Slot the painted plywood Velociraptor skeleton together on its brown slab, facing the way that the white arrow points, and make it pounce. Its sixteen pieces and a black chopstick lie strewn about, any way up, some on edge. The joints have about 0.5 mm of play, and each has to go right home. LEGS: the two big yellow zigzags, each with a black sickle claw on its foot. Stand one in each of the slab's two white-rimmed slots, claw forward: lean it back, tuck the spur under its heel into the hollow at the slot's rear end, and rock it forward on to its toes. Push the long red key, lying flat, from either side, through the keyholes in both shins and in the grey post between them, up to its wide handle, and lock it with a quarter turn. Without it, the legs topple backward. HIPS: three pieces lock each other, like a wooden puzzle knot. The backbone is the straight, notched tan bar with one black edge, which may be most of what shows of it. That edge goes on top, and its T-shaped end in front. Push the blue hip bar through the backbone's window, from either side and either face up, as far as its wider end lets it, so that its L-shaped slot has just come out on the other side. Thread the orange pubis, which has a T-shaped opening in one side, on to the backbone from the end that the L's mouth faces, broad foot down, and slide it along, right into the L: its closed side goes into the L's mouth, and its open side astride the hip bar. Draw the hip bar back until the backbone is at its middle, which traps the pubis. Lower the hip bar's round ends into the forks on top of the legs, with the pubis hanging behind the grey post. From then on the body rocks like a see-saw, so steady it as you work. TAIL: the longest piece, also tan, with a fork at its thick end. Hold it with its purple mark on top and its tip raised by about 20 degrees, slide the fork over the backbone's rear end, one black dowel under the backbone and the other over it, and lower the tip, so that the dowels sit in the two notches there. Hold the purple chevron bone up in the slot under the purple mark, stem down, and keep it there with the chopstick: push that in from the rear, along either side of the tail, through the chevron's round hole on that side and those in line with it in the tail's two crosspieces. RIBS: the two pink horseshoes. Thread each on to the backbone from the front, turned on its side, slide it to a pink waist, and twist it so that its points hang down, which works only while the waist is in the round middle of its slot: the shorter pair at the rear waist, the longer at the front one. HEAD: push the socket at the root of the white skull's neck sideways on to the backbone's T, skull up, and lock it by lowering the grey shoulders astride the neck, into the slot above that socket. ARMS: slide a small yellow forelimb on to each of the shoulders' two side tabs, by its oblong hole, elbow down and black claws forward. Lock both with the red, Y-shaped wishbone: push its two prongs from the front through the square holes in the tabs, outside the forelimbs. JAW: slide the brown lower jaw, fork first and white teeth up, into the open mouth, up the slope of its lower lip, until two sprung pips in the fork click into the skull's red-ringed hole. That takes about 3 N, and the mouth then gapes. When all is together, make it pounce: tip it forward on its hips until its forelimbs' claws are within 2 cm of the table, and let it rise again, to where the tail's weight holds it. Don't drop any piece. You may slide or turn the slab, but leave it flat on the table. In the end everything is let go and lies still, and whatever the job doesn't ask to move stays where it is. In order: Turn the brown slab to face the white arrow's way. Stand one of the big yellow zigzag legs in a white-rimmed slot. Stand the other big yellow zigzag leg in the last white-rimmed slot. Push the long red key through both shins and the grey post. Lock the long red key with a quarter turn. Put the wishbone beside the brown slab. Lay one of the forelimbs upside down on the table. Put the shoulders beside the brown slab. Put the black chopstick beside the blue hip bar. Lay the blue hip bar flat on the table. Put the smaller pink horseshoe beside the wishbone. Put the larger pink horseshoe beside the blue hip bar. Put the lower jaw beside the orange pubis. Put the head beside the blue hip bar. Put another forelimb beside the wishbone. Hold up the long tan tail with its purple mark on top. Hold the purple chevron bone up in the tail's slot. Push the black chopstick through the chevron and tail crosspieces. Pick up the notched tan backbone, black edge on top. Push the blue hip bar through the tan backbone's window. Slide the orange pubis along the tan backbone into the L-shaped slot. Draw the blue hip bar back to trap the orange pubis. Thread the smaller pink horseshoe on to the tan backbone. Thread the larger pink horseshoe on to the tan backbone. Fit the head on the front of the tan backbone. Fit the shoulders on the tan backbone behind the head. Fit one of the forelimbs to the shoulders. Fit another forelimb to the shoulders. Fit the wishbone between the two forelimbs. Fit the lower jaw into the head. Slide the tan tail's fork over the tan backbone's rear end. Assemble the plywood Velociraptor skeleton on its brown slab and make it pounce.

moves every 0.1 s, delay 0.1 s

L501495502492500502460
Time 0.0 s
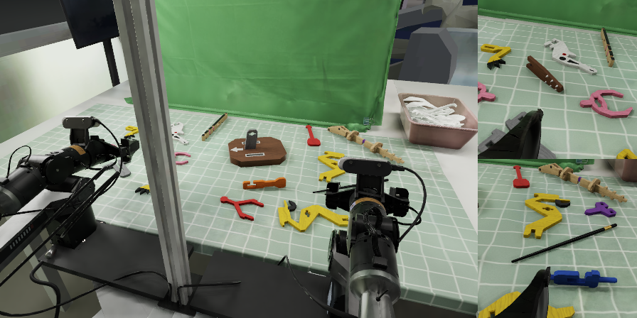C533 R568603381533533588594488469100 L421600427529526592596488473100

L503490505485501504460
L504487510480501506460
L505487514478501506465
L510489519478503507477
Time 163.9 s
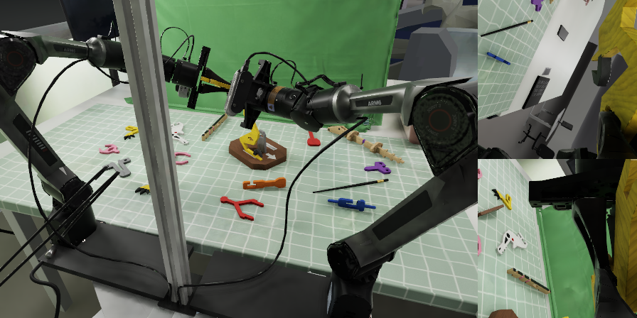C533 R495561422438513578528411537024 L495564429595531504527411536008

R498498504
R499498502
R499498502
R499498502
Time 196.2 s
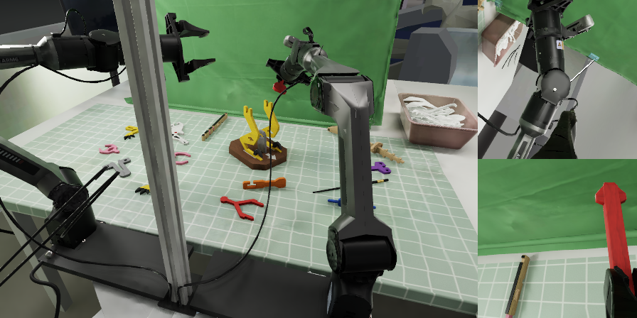C533 R535581497488557581591540485012 L483542436582509557479413544057

R479462487505503511490 L501502504499492495500
R476463484504503512490 L500506505499492496500
R475465481503503513490 L500511505499491498500
R472462478502504515490 L499514505499489498500
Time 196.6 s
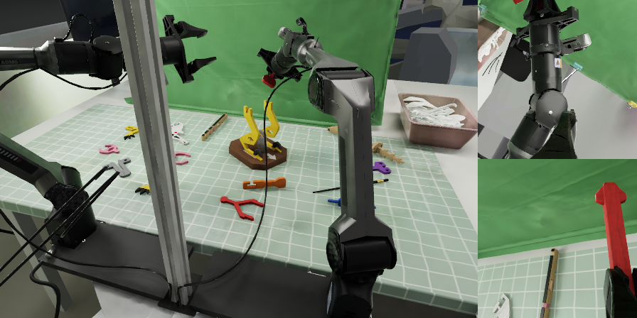C533 R526575492483556581584551483011 L482542437576504564468415543057

R480467484503503511490 L500511504499491500500
R479468482502503511490 L500508504499495500500
R477469478501503513490 L501505502
R475468475500504515490 L503504501
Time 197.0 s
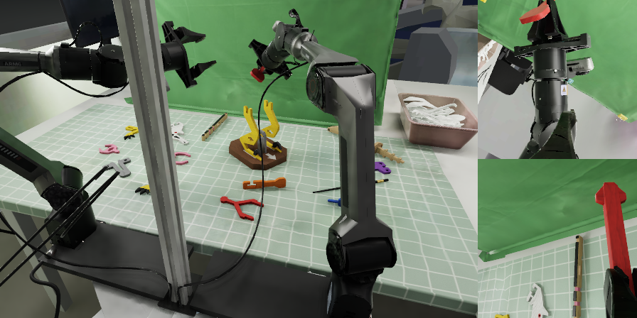C533 R517570486478555580576561478011 L481544438571504571463417541057

R472465472500504516490 L503503501
R472465470499504516490 L503503501
R474467470499504516490 L502502501
R476468469498504516490
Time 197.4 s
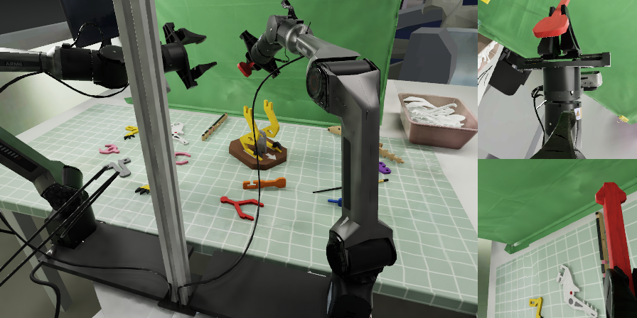C533 R508564477472556578563572471012 L482545438571504571463417542057

R478469469498504516490
R480471471498504515490
R487475479500503510490
R491477482501503509490
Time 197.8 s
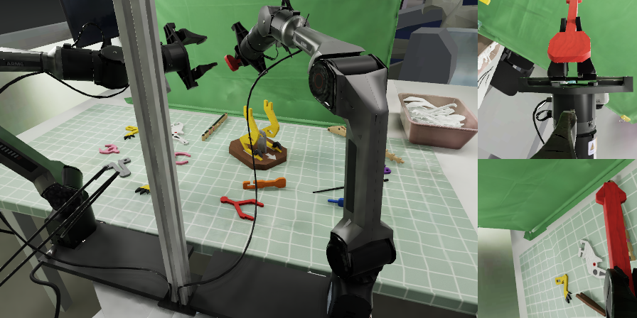C533 R499559467466556576550579464012 L482545438571504571464416541057

R493478484501503508490
R493478484501503508490
R495478486502503507490
R495479488502502506490
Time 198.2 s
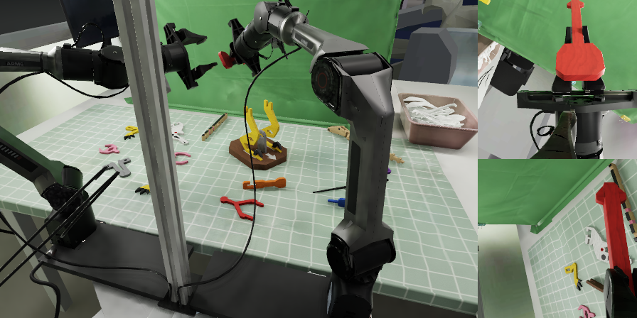C533 R496557463464556575543581460012 L482545438571504571464416541057

R497481490503502505490
R498481491503501504490
R498481491503501504490
R498480491503501505490
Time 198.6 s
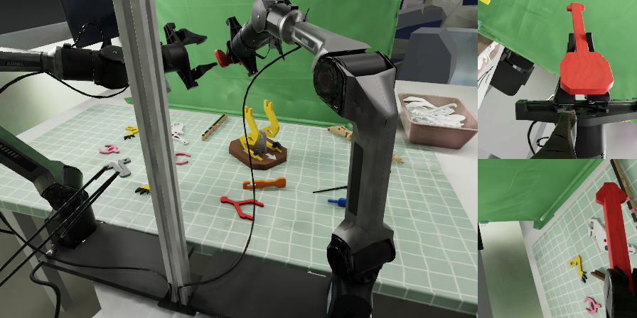C533 R494556460463556574539582458012 L482545438571504571464416541057

R498481492503502504490
R500483495503501503490
R501484497504501502490
R502484498504501502490
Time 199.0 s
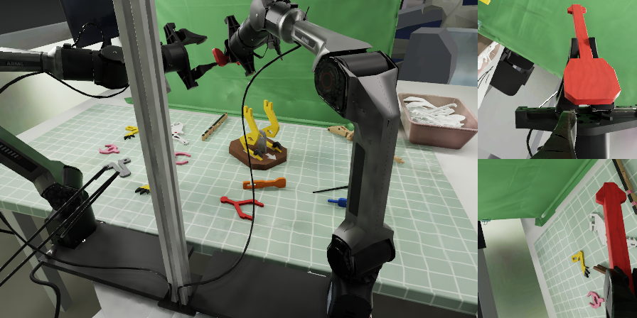C533 R492555458462556573537582456012 L482545438571504571464416541058

R502483498505501502490
R503483499505501502490
R502485500504500501490
R501489501503500501490
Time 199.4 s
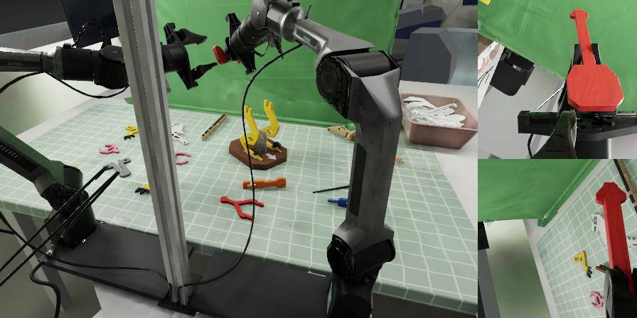C533 R493554457462555574536583457012 L482545438571504571464416541058

R500493501
R500495501
R500495501
R500497501
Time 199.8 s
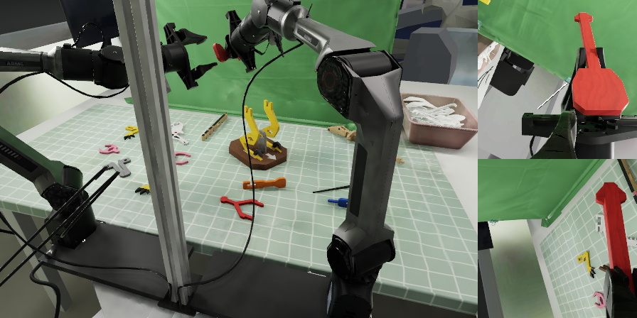C533 R493552457462554575535584458012 L482545438571504571464416541058

R499498500
hold
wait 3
L506501506501501499500
L510501512
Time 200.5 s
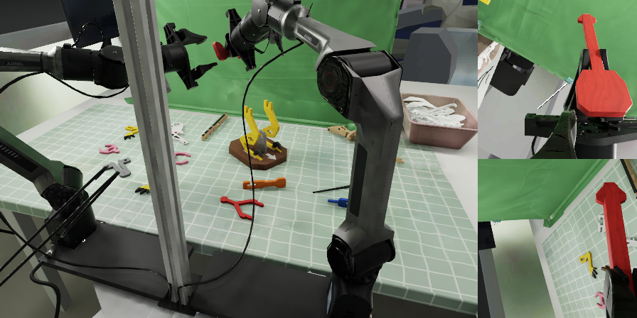C533 R493551457462553575535584459012 L482545438571504571464416541058

L511501513501502498500
L509499511
L508498509
L505497506
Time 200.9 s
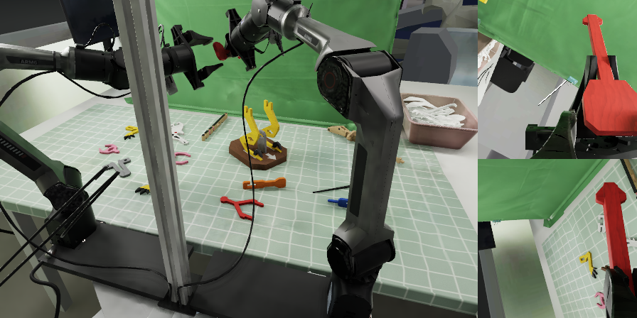C533 R493551457461553575535584459012 L486546442572503569464416541058

L504497506
L504497507
L504497507
L505498507
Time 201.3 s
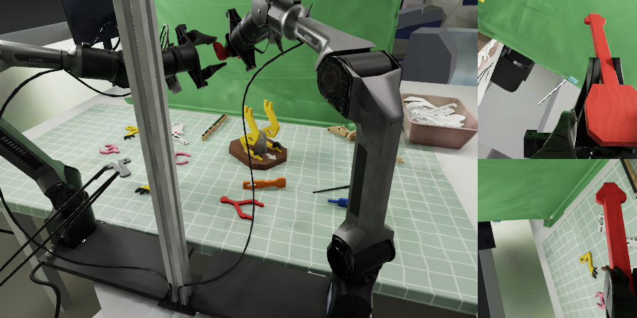C533 R493551457461553575535584459012 L488546444572503569464416542058

L505497507
L504497507
L502497505
L500497503
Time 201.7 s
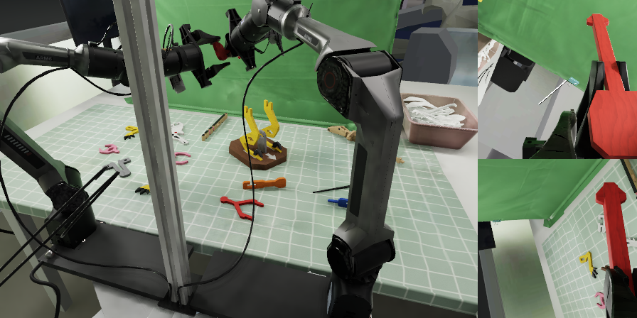C533 R493551457461553575535584459012 L489547445573503569464416542058

L499497502
L499497502
L499497502
L499497502
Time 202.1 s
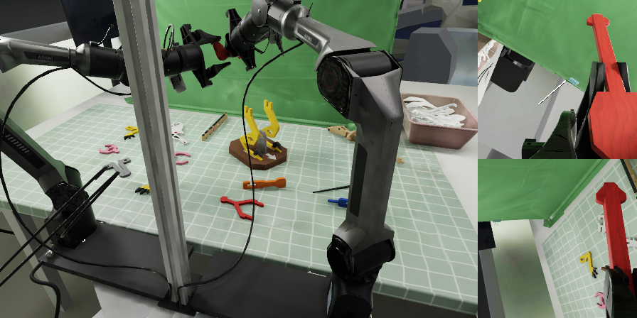C533 R493551457461553575535584459012 L490547446573503569464416542058

L499498501
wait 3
L500498500
L500498500501499500500
hold
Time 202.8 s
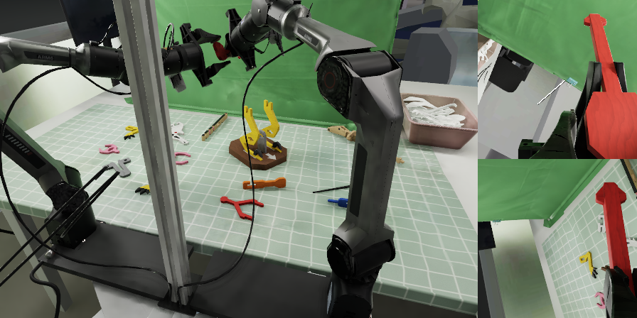C533 R493551457461553575535584459012 L490546446572503569464416541058

hold
hold
hold
hold
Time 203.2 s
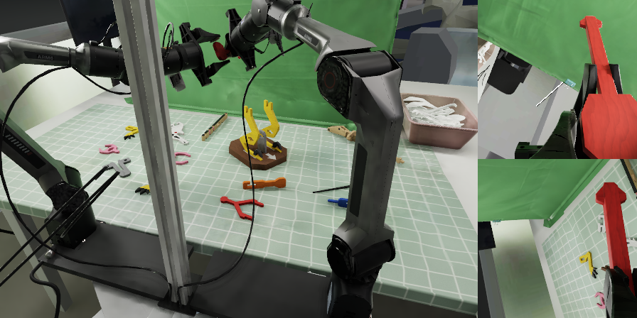C533 R493551457461553575535584459012 L489546446571502570463416540058

hold
hold
L500500500500500500460
L500500500500500500460
